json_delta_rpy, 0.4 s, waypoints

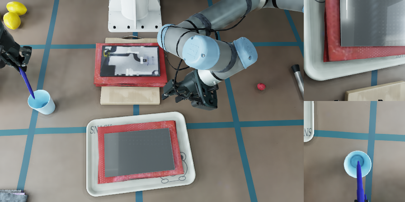R 458 -357 217, 0 0 -100, 3 -100 0, 12. L 525 121 101, 1 -52 -85, 1 -85 52, 61. Camera 850 2 799, -41 7 -91, 6 100 5

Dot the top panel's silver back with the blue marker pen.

{"right": {"position": {"x": -0.1, "y": 0.3, "z": 7.9}, "rotation": {"roll": 0.1, "pitch": -0.1, "yaw": -0.1}, "grip": 0.00}, "left": {"position": {"x": -0.1, "y": -0.1, "z": 0.1}, "grip": 0.68}}
